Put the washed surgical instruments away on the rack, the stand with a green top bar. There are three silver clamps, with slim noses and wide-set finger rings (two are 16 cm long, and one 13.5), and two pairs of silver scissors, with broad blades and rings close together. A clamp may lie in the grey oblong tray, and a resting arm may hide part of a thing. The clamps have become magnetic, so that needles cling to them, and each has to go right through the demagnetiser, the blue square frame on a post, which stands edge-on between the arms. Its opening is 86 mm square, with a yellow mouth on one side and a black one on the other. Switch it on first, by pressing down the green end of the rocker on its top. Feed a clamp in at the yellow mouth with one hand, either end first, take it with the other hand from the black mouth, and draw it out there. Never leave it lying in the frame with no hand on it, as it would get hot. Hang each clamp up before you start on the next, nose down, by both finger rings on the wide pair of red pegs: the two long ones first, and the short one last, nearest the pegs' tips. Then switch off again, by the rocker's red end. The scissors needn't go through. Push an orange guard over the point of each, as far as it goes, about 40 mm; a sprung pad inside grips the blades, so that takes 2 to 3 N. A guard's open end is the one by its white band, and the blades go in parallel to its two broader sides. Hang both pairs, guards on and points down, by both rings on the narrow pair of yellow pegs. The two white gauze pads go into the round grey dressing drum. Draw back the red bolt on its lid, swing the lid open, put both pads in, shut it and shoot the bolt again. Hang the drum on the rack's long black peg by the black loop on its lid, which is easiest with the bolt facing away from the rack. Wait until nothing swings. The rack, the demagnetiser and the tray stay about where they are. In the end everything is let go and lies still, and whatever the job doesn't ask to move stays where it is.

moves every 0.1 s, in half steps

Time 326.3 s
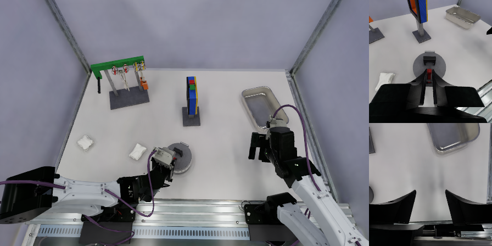C559 R581688338505571570600500493084 L494687328546525585588499453013

L506506508
L503506503496502505500
L502506501496502505500
L492510498494502515500
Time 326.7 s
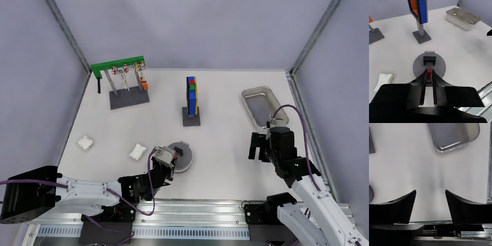C559 R581688338505571570600500493084 L494687329545525586588499453013

L485514496491504525500
L490488499492504521500
L497462503496504514500
L504444509498500506500
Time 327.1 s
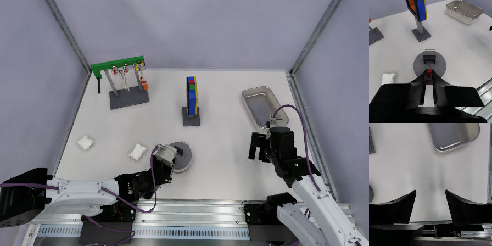C559 R581688338505571570600500493084 L493686329546531583587503451013

L510430515502498499500
L514426518507496491500
L516426519508496486500
L513436514508496486500
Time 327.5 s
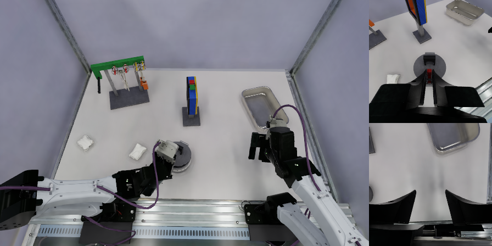C559 R581688338505571570600500493084 L494682330545533583587504451013

L513442514508496486500
L511446511508496486500
L511448511508498486500
L511448511508498486500
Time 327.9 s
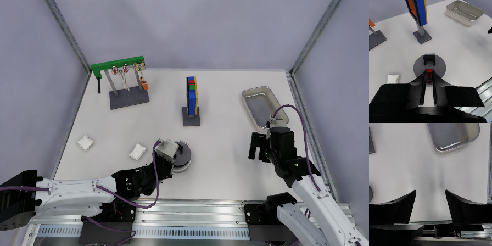C559 R581688338505571570600500493084 L494682330545533583587504451013

L511448511508498486500
L512452509508496488500
L511466507507498491500
L505482504504498495500
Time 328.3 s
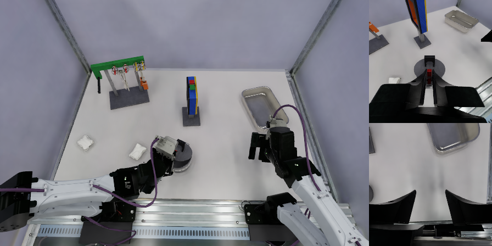C559 R581688338505571570600500493084 L495676331546528584588502452013

L501494502
L502496501
L502496501
hold
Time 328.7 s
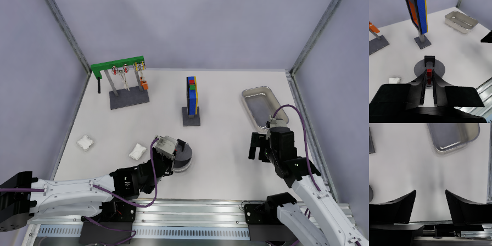C559 R581688338505571570600500493084 L495676331545528585588502452013

hold
hold
hold
hold
L492532483479506515490
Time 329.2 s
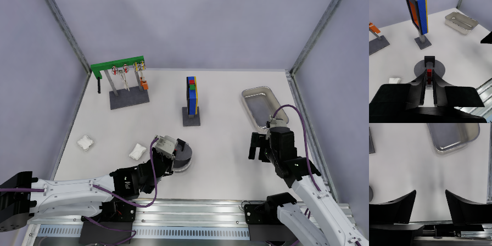C559 R581688338505571570600500493084 L495675332545527585588501453013

L484564467458512532490
L473566455432514550490
L459566447412516565490
L460552456402512569490
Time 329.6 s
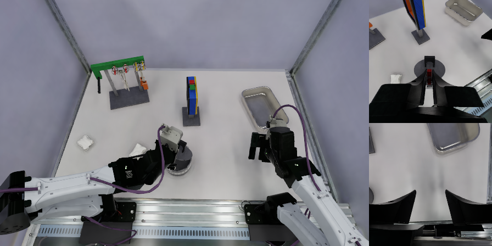C559 R581688338505571570600500493084 L496673332543548576587501450012

L459544460399510568490
L461540462397506565490
L461538462398504563490
L463538467399504559490
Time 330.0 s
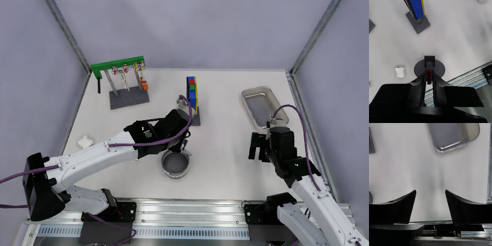C559 R581688338505571570600500493084 L499669338530579553587500451012

L467536470401502558490
L473540476412502550490
L481542480422502543490
L480540476437502534490
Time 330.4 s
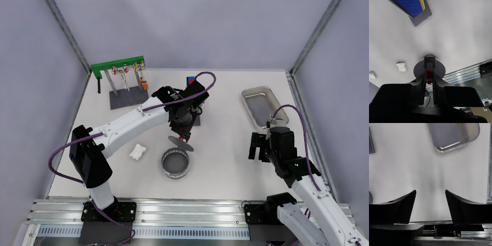C559 R581688338505571570600500493084 L503671346515595528588500453012

L480532474446502529490
L481524472459502522490
L482520474466502518490
L479518469472502513490
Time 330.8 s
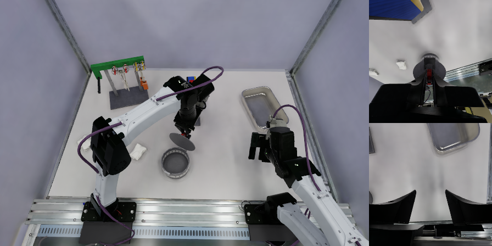C559 R581688338505571570600500493084 L505673348509598518588500453012

L478516467476500512490
L477516465476500510490
L477514465478500511490
L477514465478500511490
L477514465478500511490
L477514465478500511517
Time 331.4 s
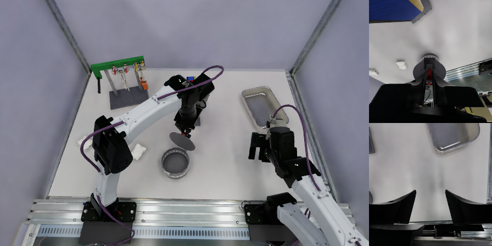C559 R581688338505571570600500493084 L505674349509598517588500453013

L477514465480502511517
L478510467483502510515
L483508479490502508500
L489504489496500505500
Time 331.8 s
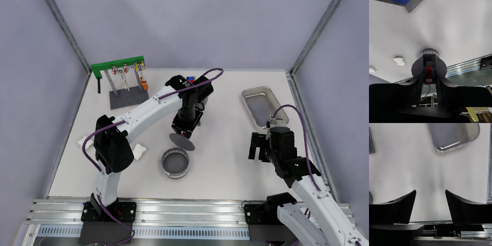C559 R581688338505571570600500493084 L503675345506599508588498453028

L493504496
L496504501
L502488515513500497500
L510472532527498491500
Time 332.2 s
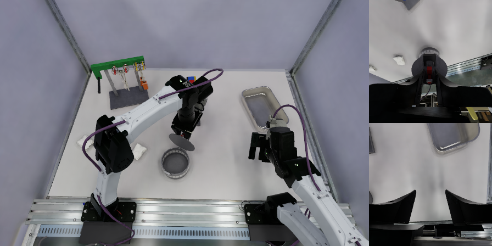C559 R581688338505571570600500493084 L502675344505600508588499453028

L515450535535500485500
L521428537544500477500
L503410536544504475508
L485404533542508474508
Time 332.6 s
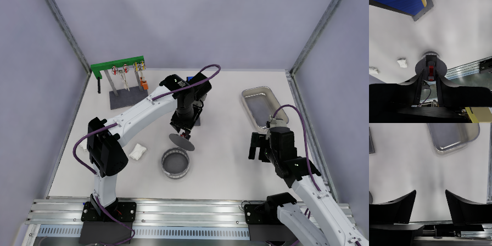C559 R581688338505571570600500493084 L502671347510598518588500453030

L448414538537508477513
L419428546534506480508
L389448559534500480521
L381458563536500481516
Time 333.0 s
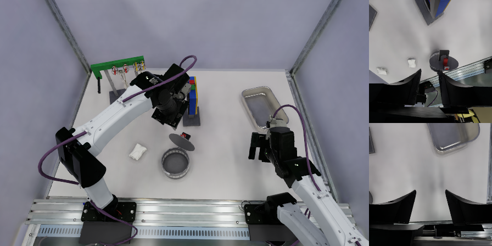C559 R581688338505571570600500493084 L487662351516594531588500453052

L383478557541500480526
L388492554543500479516
L397522542545496481519
L403538538544494483509
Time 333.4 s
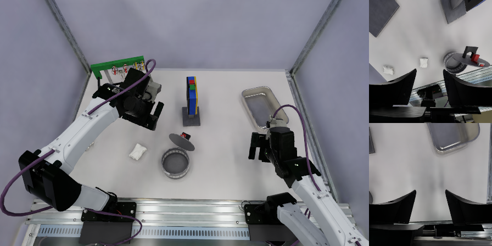C559 R581688338505571570600500493084 L464667353518589541591500459077

L419564521541492486506
L430578512539492488500
L457588497532494490500
L478590488525498492500
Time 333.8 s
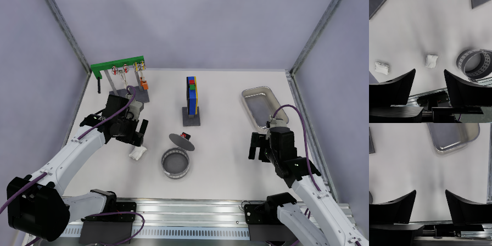C559 R581688338505571570600500493084 L450686346516587546594501466080

L501568498521502493500
L508550510518502495500
L511526522516502494500
L510516524514502494500
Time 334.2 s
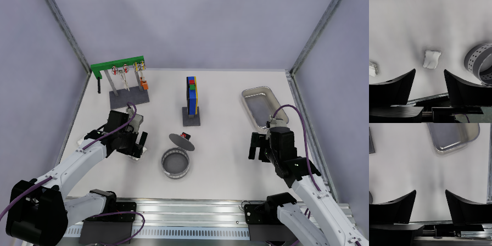C559 R581688338505571570600500493084 L449697341516588545594501466080

L512504526514502495500
L512498526514502495500
L512492526514502495500
L510492524512502495500
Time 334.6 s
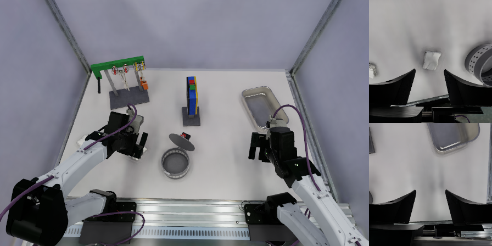C559 R581688338505571570600500493084 L449698342516587546594501466080

L508492523512502495500
L509492521512502495500
L509492519509502496500
L506492514507500498500
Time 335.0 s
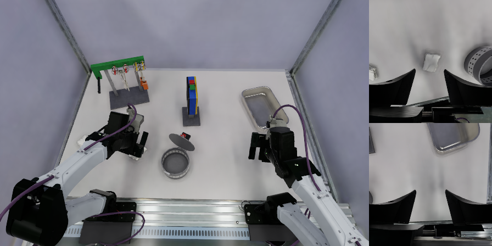C559 R581688338505571570600500493084 L450698343518585549594501465080

L503494511
L502496507
L501496502
hold
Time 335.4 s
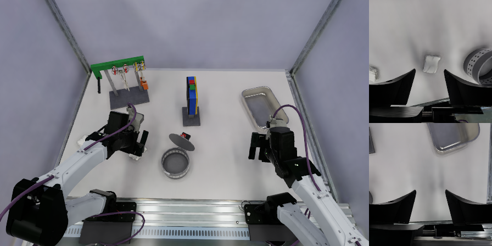C559 R581688338505571570600500493084 L450697344518584550594501465080

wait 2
L502510494491510504500
L503522490483522508500
L507532498476528512500
L511532511473530513500
L512526524485522508500
